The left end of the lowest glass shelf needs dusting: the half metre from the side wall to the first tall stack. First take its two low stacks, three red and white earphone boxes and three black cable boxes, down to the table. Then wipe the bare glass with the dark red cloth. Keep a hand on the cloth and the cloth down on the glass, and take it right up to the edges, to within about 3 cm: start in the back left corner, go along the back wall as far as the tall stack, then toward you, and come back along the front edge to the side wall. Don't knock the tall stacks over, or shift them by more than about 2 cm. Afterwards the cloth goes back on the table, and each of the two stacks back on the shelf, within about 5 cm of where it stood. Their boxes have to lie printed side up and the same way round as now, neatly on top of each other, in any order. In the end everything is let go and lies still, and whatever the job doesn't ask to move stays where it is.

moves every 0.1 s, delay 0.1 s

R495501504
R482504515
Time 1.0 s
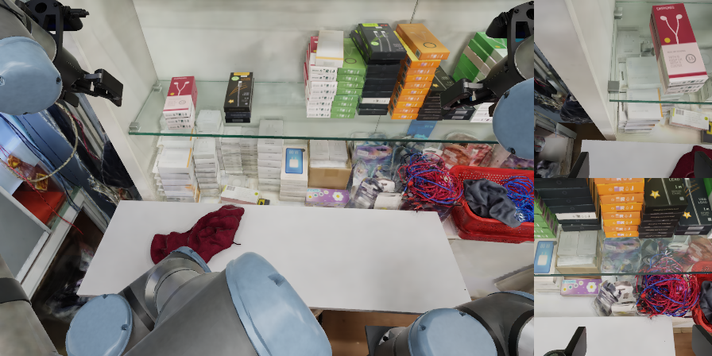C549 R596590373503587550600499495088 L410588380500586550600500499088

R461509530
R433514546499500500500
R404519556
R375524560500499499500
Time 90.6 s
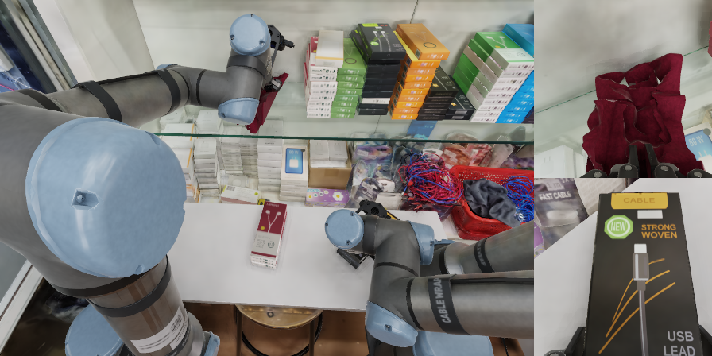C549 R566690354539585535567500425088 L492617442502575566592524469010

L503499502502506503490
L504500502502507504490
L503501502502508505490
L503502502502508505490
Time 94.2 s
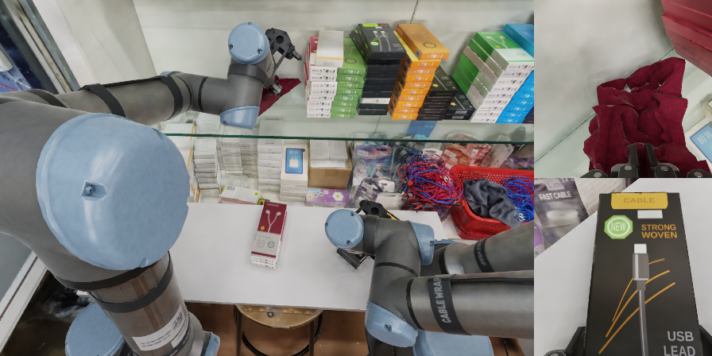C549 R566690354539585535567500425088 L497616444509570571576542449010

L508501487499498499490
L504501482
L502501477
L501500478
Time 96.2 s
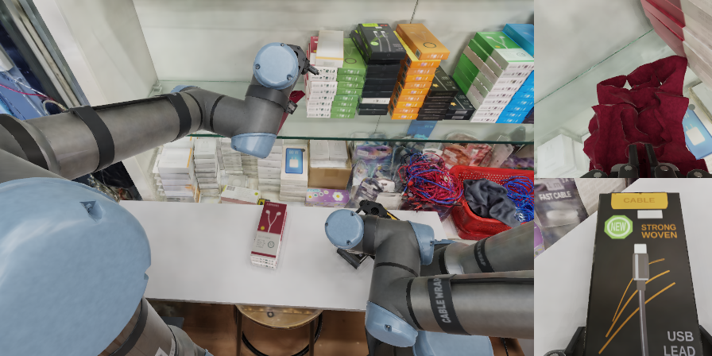C549 R566690354539585535567500425088 L501616422497571570585539464010

L511500485500480499490
L512500484500479499490
L513500484500477499490
L512500485500480499490
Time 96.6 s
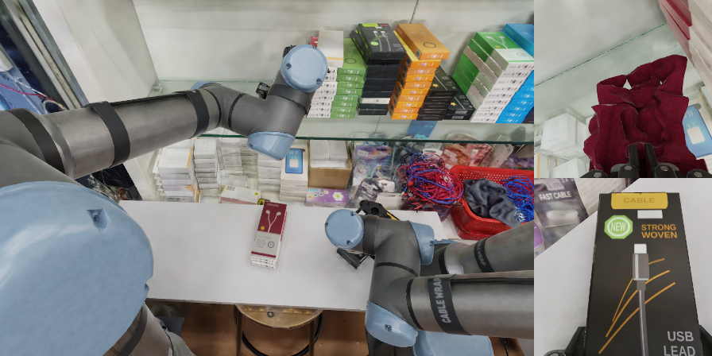C549 R566690354539585535567500425088 L504616418485571569590539480010

L511500486500477498490
L510500486500475497490
L509500487500473497490
L508500487500472497490
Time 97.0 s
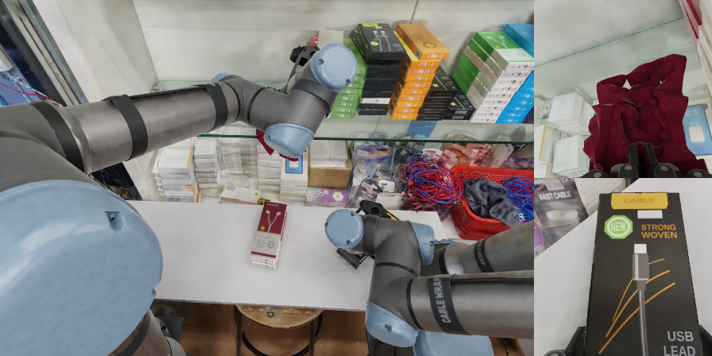C549 R566690354539585535567500425088 L507616415472572564593536500010

L499500490500475498490
L491500493500478498490
L486500496500482499490
L481500498500486499490
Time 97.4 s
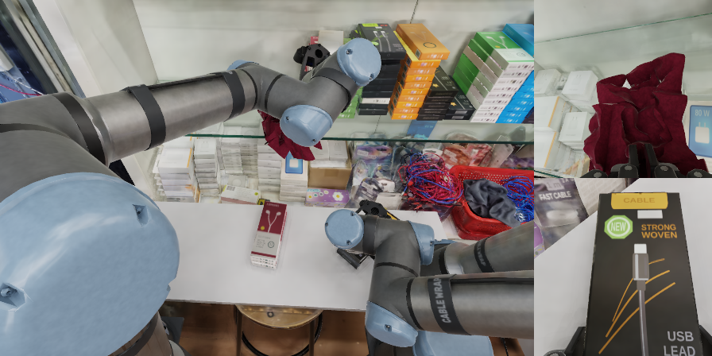C549 R566690354539585535567500425088 L506616413461573557592535519010

L478501500500488500490
L476501501500490500490
L475500501500490500490
L475500501500491500490
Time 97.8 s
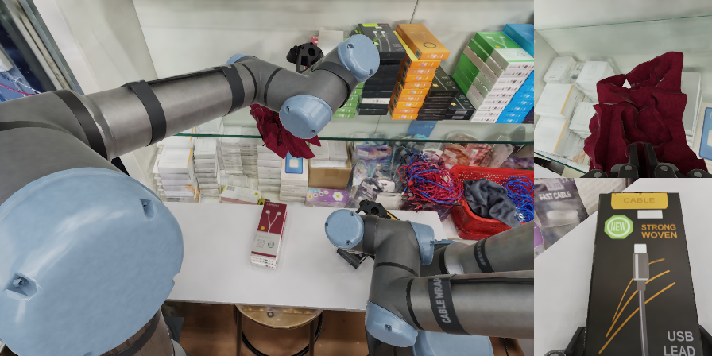C549 R566690354539585535567500425088 L502616413456573553590534527010

L474500501500491500490
L474500501500491500490
L479500500500493501490
L479500500500493501490
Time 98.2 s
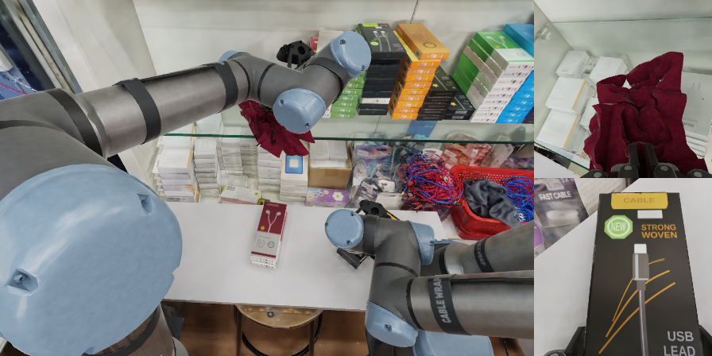C549 R566690354539585535567500425088 L495616413452573549587534535010

L479500500500493501490
L477500500500492500490
L475500500500491500490
L474500500500491500490
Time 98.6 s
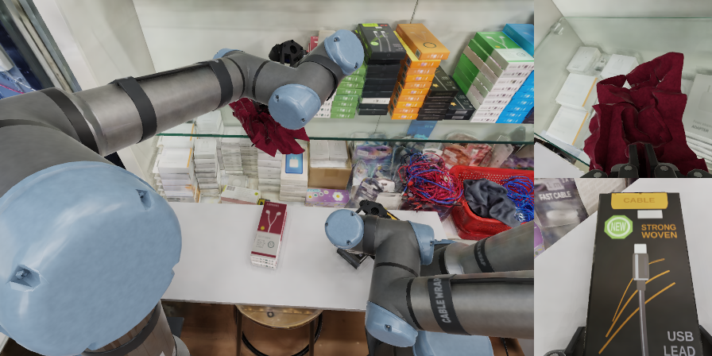C549 R566690354539585535567500425088 L490616413449572546585534540010

L474500500500491500490
L474500501500491500490
L478501500500493500490
L478501500500493501490
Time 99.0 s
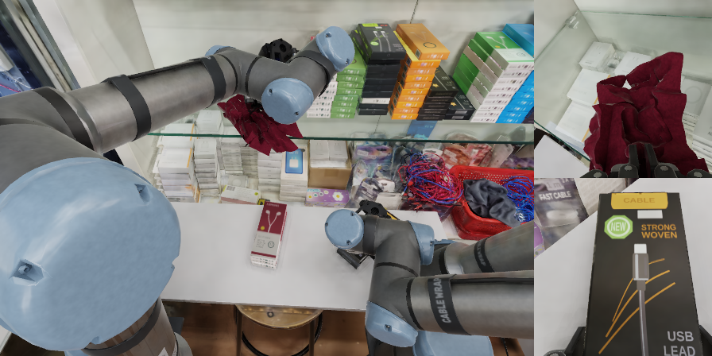C549 R566690354539585535567500425088 L484616414445572543582534547010

L477501500500492501490
L476500500500492501490
L475500501500491500490
L475500501500491500490
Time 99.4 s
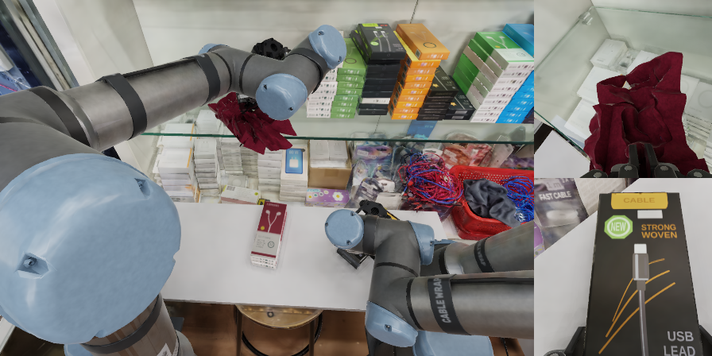C549 R566690354539585535567500425088 L479616414442572539578535552010

L475500501500491500490
L474500501500491500490
L478499500500493500490
L478499500500493500490
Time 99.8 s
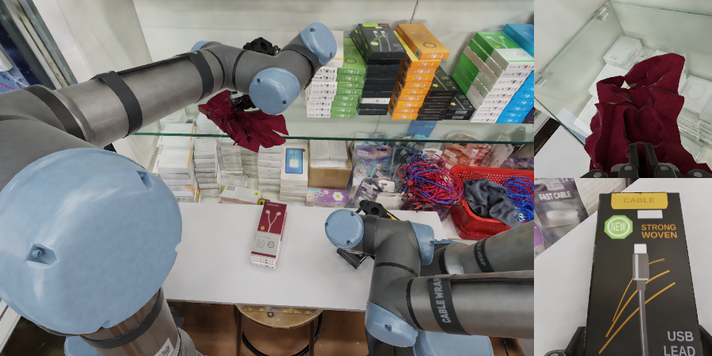C549 R566690354539585535567500425088 L473616414440572535574534558010

L478499500501492500490
L477499500501492500490
L476499500501491500490
L475499500501491500490
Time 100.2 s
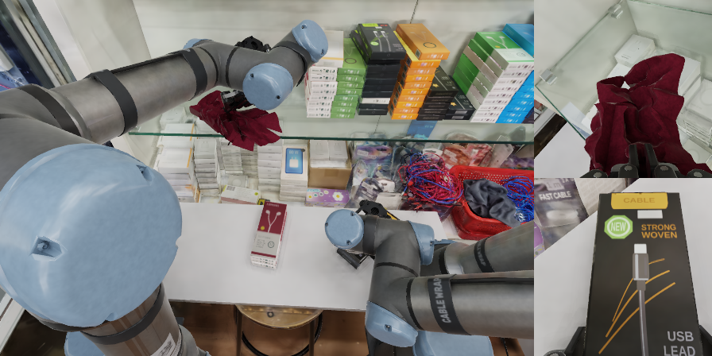C549 R566690354539585535567500425088 L469616414438572532571534562010

L474500500500491500490
L474499501500491500490
L479499501500493500490
L480499500501493500490
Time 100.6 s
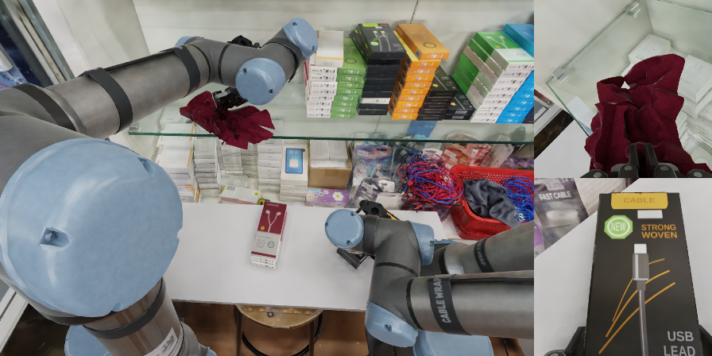C549 R566690354539585535567500425088 L462616415435572527566534568010

L479500500501492500490
L478500499502491499490
L476500499502491499490
L475499499502491499490
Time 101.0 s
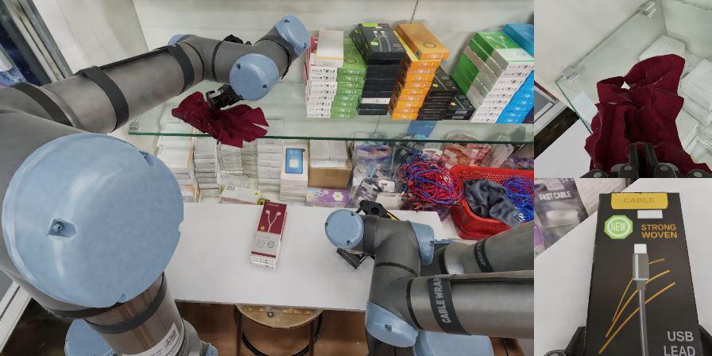C549 R566690354539585535567500425088 L458616415434571524562533571010

L475500499501491499490
L477500498501491500490
L477501498501491500490
L478500499501491500490
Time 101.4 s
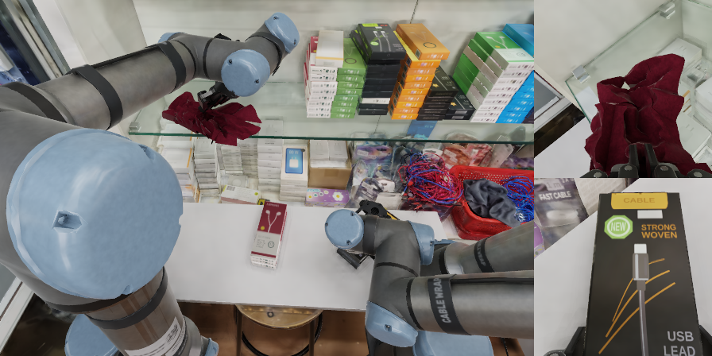C549 R566690354539585535567500425088 L452616415433572520556532576010

L479500499501492499490
L480500499501492499490
L481500499501493499490
L483500499501493499490
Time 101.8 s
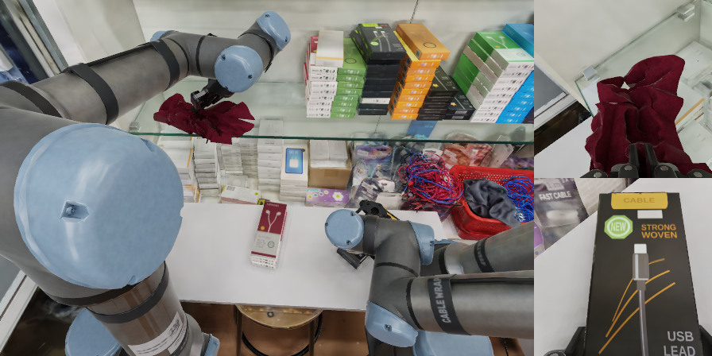C549 R566690354539585535567500425088 L446617415432572515550531581010

L484499499501494500490
L486499499501494500490
L487499499501495500490
L488500499501496500490
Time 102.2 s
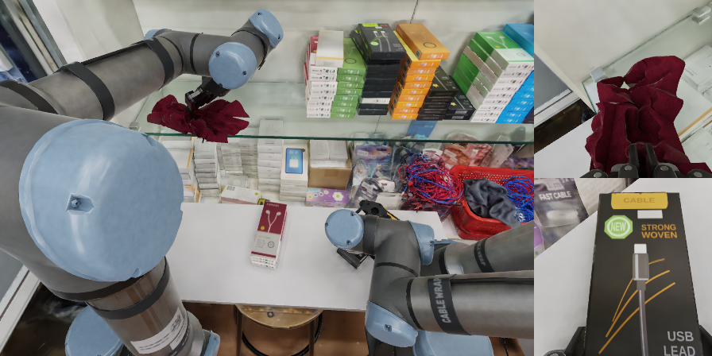C549 R566690354539585535567500425088 L443616414431572513547530583010

L490500500501496500490
L491500499501497500490
L492500499501497500490
L492500499
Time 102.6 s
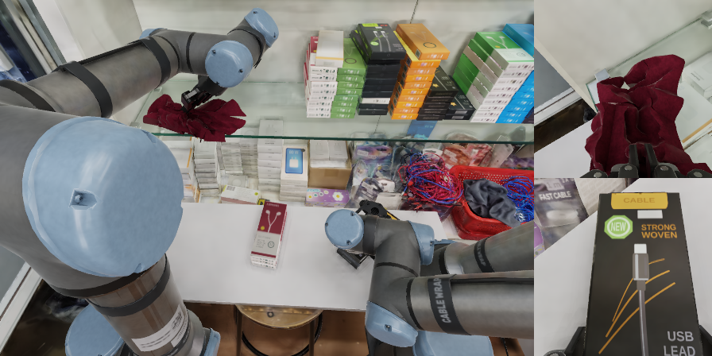C549 R566690354539585535567500425088 L440616415431572511544529585010

L493500499500497499490
L493500499
L494500499
L495500499500498500490
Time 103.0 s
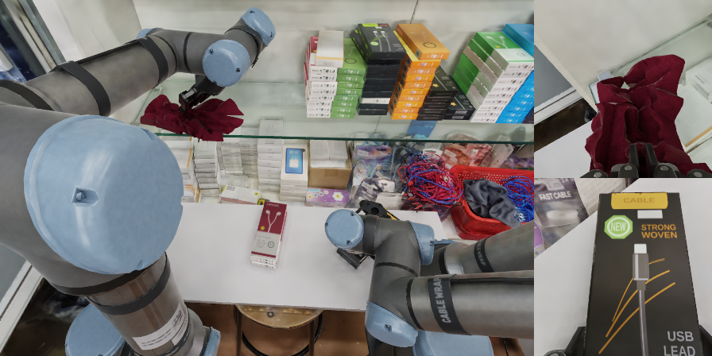C549 R566690354539585535567500425088 L439617414431572510542528586010

L495500499
L496500499500498500490
L495500499
L496500499
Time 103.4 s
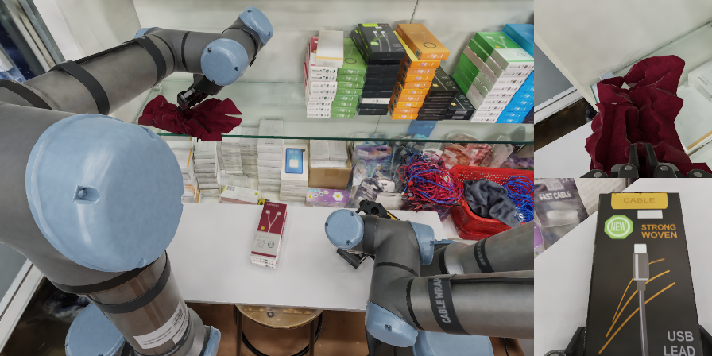C549 R566690354539585535567500425088 L437617414431572509541528587010

L496500499500498500490
L496500499
L496500499
L496500499500498500490
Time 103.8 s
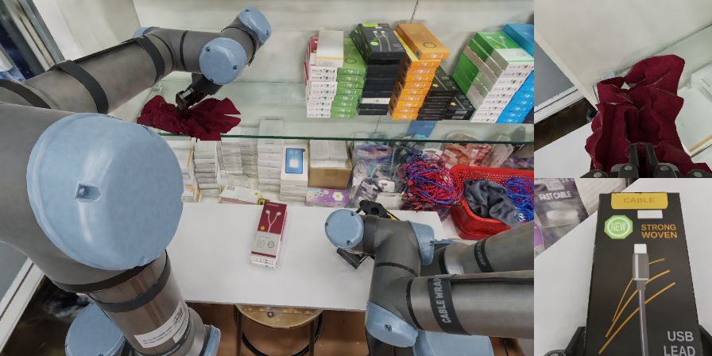C549 R566690354539585535567500425088 L437616414431572508540528587010

L496500500
L497500500
L497500500
hold
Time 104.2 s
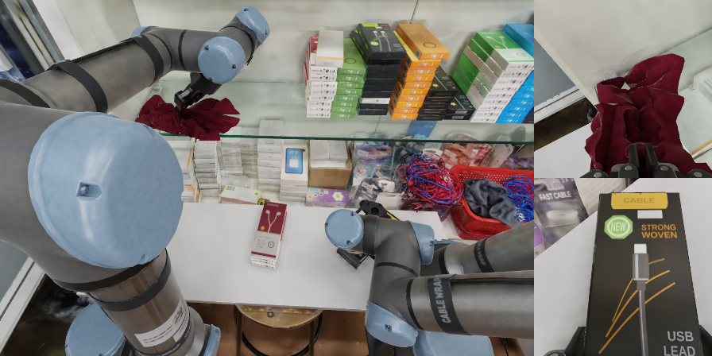C549 R566690354539585535567500425088 L436616414431572507538528588010

hold
hold
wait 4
L504498486
L512493453501500500490
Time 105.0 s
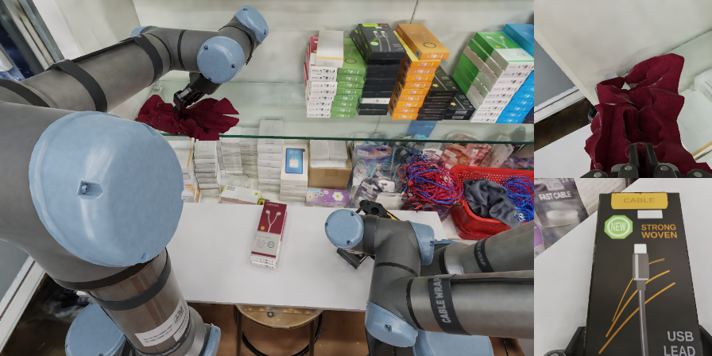C549 R566690354539585535567500425088 L435616414431572507538528588010

L520489407502499501490
L522489364503499502490
L517492381503500502490
L510497366503500503490
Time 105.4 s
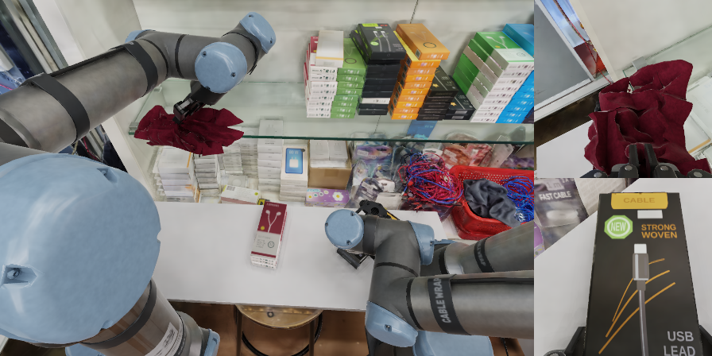C549 R566690354539585535567500425088 L439614396430571507538528588010

L501504371503500504490
L498505400503500503490
L495506419502500503490
L495505449
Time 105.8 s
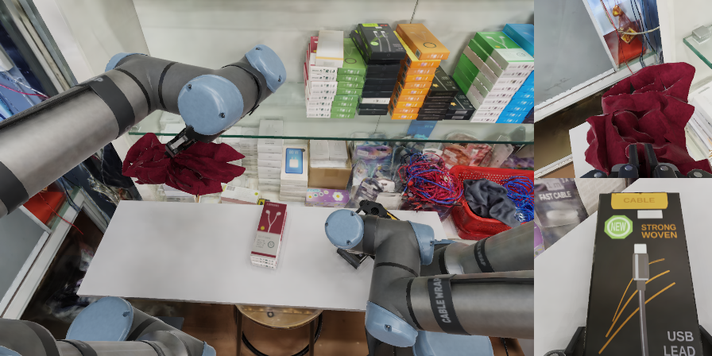C549 R566690354539585535567500425088 L441614367429569509537527589010

L496503469
L498502483
L499501492
L500500496
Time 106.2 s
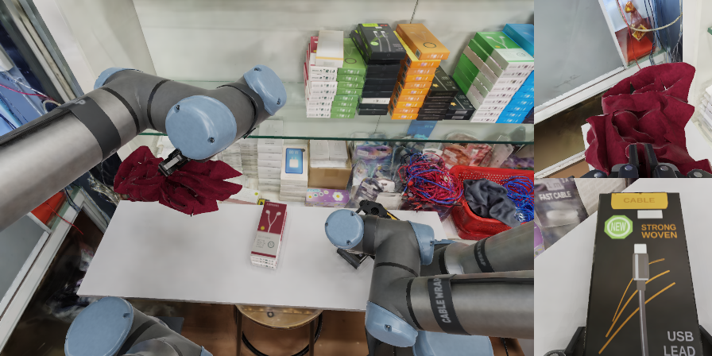C549 R566690354539585535567500425088 L440615357428568509536527589010

hold
hold
hold
hold
